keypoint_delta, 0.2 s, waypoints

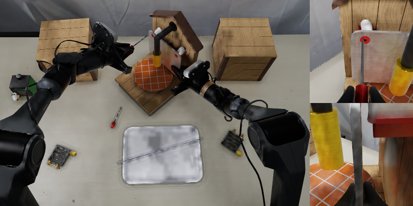R 65 726 495, -66 20 72, 74 0 68, 4. L -88 641 509, 65 45 61, 68 0 -73, 10. Camera 852, -1 89 45, 100 1 0

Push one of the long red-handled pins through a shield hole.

R500497501503500503497500497 L508505508492504505507504490
